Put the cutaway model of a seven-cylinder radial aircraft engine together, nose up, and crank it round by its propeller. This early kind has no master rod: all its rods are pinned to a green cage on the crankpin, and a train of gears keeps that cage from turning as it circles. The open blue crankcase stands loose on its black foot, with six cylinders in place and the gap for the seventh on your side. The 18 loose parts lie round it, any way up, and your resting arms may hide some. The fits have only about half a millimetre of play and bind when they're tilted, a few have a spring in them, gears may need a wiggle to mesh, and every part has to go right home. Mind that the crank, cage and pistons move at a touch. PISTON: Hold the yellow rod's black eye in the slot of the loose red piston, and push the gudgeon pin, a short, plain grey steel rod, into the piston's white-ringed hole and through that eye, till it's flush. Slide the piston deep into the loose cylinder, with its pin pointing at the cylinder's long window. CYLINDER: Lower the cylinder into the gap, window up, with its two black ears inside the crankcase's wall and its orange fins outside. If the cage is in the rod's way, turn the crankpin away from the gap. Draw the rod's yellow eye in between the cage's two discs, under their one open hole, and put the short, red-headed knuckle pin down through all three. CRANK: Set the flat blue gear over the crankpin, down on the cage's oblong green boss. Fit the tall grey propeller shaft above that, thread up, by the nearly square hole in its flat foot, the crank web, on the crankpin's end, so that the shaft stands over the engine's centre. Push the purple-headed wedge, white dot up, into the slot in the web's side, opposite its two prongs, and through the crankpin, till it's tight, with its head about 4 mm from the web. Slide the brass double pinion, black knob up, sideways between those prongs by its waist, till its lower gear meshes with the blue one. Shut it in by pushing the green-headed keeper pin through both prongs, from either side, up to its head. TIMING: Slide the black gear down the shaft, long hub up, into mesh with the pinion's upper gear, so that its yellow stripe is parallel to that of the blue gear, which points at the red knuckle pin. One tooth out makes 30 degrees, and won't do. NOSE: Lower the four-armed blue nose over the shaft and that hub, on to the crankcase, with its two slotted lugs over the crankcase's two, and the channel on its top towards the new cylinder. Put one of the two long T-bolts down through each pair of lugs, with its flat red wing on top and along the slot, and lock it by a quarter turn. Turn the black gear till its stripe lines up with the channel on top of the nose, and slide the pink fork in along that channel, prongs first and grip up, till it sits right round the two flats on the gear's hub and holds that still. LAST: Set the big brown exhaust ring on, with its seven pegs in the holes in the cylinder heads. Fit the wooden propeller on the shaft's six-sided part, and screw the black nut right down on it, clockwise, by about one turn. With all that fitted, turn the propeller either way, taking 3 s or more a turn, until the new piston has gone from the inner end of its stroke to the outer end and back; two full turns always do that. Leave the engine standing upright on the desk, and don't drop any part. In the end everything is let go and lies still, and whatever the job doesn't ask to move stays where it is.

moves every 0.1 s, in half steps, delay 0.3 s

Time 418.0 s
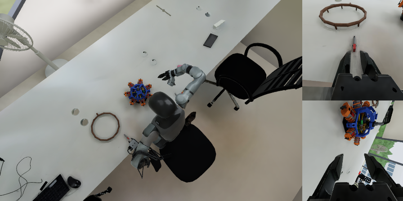C572 R517771383423563497437423499051e574712358 L457803269436550559567499574021e477742233

L489506503
L489506506
L486506506
L486506506
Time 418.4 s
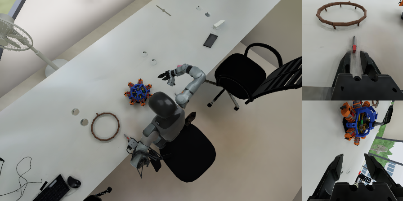C572 R517771383423563497437423499051e574712358 L456804269438551559568498573021e476742233

L487506507
L487506507
L487508507
L490510504
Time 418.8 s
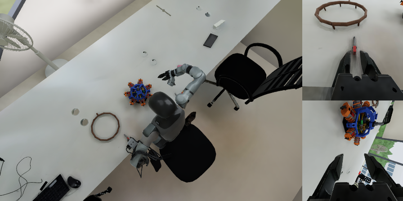C572 R517771383423563497437423499051e574712358 L455805271438551559568499573021e476743234

L493512502
L494514497e513508495
L493508496e510504496
L493506496
